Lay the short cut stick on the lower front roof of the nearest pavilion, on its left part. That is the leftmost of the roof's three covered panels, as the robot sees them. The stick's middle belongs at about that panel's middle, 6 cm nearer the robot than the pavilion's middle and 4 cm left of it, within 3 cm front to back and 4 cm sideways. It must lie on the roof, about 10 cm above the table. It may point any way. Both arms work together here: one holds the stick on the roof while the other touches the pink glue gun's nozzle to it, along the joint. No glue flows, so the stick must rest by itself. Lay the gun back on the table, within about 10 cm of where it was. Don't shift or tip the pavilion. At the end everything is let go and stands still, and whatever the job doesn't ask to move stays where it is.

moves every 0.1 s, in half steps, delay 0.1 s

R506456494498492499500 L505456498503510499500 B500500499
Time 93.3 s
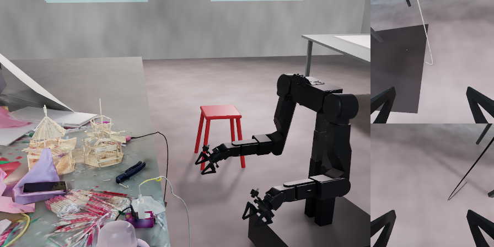C520 R518763785418554482470486594099e627738829 L568762651426554460463517591099e680738688

R517412489497486497500 L511412498504518499500
R512364491495484507500 L514366478498520506500
R509354493495484509500 L515364476498520506500
R512362491495484507500 L512370483498520506500
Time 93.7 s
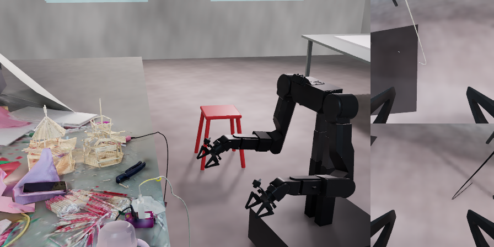C520 R522750783424559474460490591099e626737832 L570749653423558474477513596099e682735680

R508356490495484509500 L508366484500520506500
R506350489495484509500 L507358479499520508500
R508354490495484509500 L508360477497518508500
R510356489495484509500 L510366478498518506500
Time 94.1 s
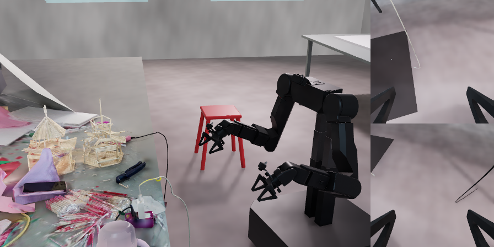C520 R526728780429561463449493586099e619734836 L573726652420559489493508599099e683729668

R512360489495484507500 L508370484500520506500
R512360489495484509500 L509370480500518506500
R512362489495484507500 L511372481501518504500
R514366490495484507500e409436534 L510372483501518504500e494412411
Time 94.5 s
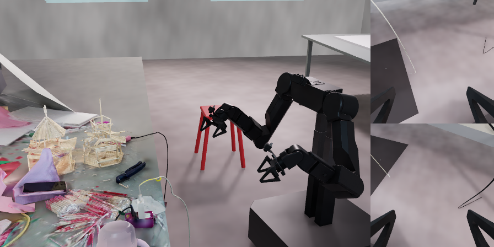C520 R529705777436561453439496579099e606728837 L576704651420559505510504599099e680719655

R514364490494486506500e405422547 L511372481501518504500e502396405
R522374493502482507500 L515382482494520500500
R524374481498480506500 L510384489499520502500
R523380483501482504500e415356578 L507386487504520501500e494398439
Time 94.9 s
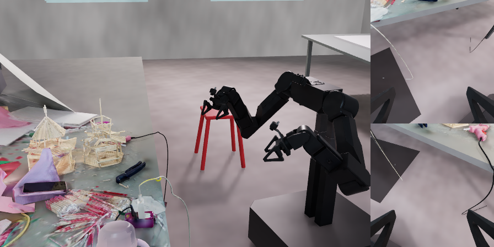C520 R532678774444558441429503570099e587710847 L580676651421558522528502596099e679699638

R520380492504482506500e427352567 L507388479504516499500e503384437
R515426495504488506500 L508436471497504497500
R508474494502498505500 L496478482
R507512492 L493512495
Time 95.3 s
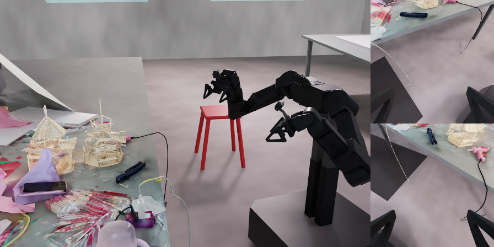C520 R533661775445557438425499566099e577691856 L582660649423557528536503593099e679685631

R510512491 L495512496
R512510491 L494510498
R512510491 L494510498
R509508493 L494510498
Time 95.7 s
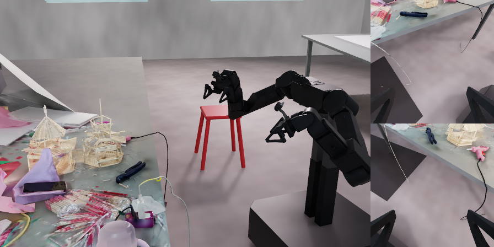C520 R534661774446557439425499566099e577691856 L582661649423557528536502593099e679685631

R504506495 L496508499
L497506501
L497504501
hold
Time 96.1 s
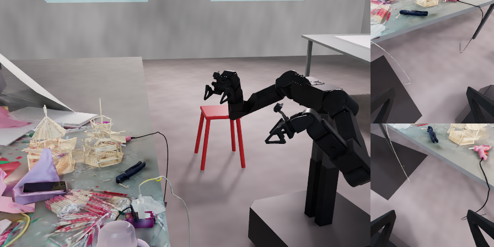C520 R535662774446558438424500565099e577691856 L582662648423557528535501594099e678686631

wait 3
B505500498
B510500497
B515500497
B518500496
B520501496
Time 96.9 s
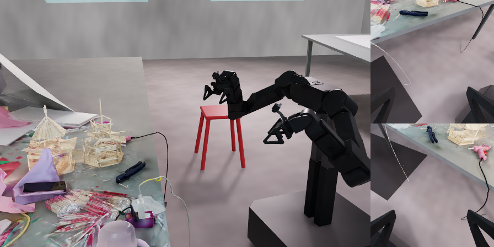C520 R533662774446558439425499566099e576691855 L579662648423557529536501593099e676686630

B520501496
B520501496
B520501496
B520501496
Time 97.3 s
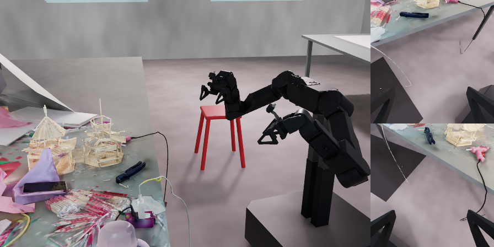C520 R528662773446558439425500566099e572691855 L574662647423557529536501593099e670686629

B520501496
B520501496
B520501496
B520501495
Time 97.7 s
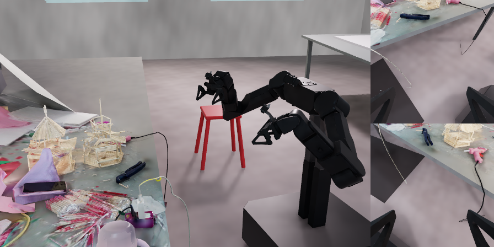C520 R523662773445558439426500567099e567691854 L567662647424557530537501593099e664686627

B520501495
B520501496
B520501496
B520501496
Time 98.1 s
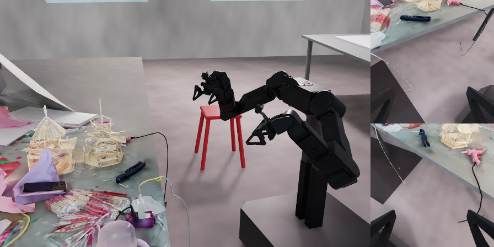C520 R519662772445558440426500568099e563691853 L562662646424557531538501592099e658686625

B521501496
B521501496
B521501496
B520501496
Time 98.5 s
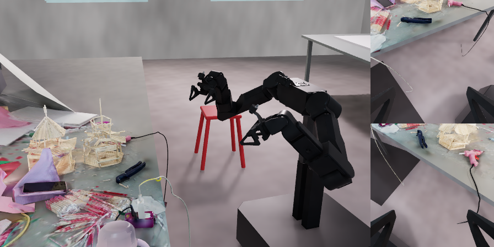C520 R514662772444558440427500568099e559691852 L556662645424557531539501592099e652686624

B520501495
B520501495
B520501496
B520501496
